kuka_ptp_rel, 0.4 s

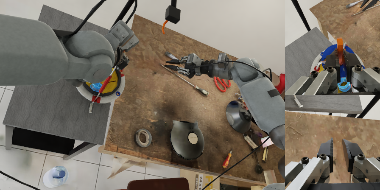R joints 25 42 -80 58 51 10 -57, 628 -211 131, 22 64 -73, 97 -10 21, 17. L joints -55 -40 89 -123 -123 23 -31, 504 36 280, 55 -41 -73, -59 -81 0, 6. Camera 82 235 926, 40 -37 -84, 11 -89 44

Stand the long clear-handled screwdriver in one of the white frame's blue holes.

R: PTP_REL {A1 2.25, A2 2.40, A3 -2.75, A4 -2.24, A5 -5.16, A6 -5.82, A7 2.66}
R: GRIP(16.7)
L: PTP_REL {A1 -2.00, A2 -0.57, A3 1.80, A4 -0.03, A5 -0.76, A6 -0.79, A7 0.65}
L: GRIP(0.0)
